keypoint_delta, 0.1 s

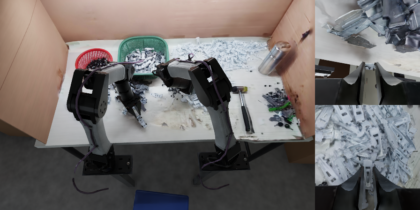R 171 825 522, 76 58 31, 60 -41 -69, 15. L -116 823 393, 16 96 -24, 81 1 58, 18. Camera 858, -2 88 47, 100 2 0

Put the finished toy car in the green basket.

R499462492505496493492506508 L500500500487500492512500509
